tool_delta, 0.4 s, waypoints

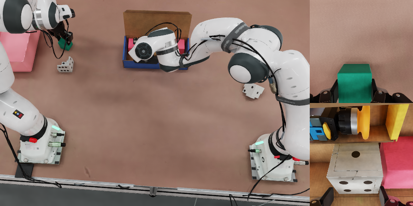R -17 1091 833, 3 71 70, -100 1 4, 75. L -465 1123 836, 0 100 0, 93 0 -36, 51. Camera 1166, 1 92 39, 100 -2 0

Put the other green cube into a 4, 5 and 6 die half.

R489445442509512506501 L446519410499500480460
